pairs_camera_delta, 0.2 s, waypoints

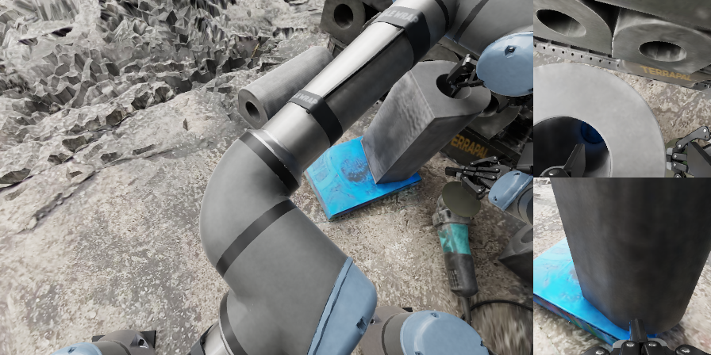R 468 -15 717, -67 -20 72, 62 -69 38, 1. L 437 -159 592, 17 25 95, 86 43 -27, 87. Camera 755, 4 -45 -89

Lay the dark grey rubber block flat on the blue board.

R: position x=+0 y=+0 z=+0 grip=+1 | L: position x=+2 y=-11 z=+3 rotation rx=-3.2 ry=-0.3 rz=-11.8 grip=+1
